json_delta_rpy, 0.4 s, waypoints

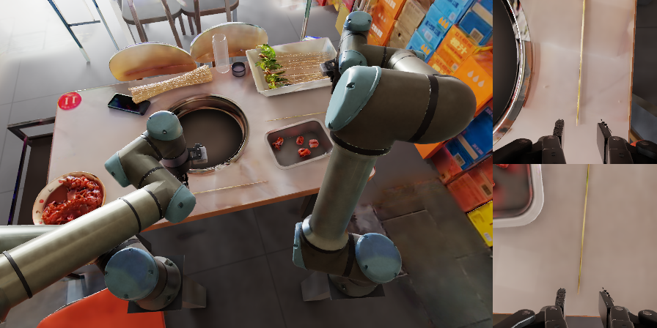R 627 -364 101, 1 -4 -100, 98 18 0, 35. L 291 208 105, 0 4 -100, -99 -15 -1, 35. Camera -119 12 943, 48 -1 -88, -6 -100 -2

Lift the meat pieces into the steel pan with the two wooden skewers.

{"right": {"position": {"x": 0.0, "y": 0.0, "z": 36.0}, "rotation": {"roll": 0.0, "pitch": -0.1, "yaw": 0.0}}, "left": {"position": {"x": 0.0, "y": 0.0, "z": 36.0}, "rotation": {"roll": -0.1, "pitch": -0.1, "yaw": 0.0}}}
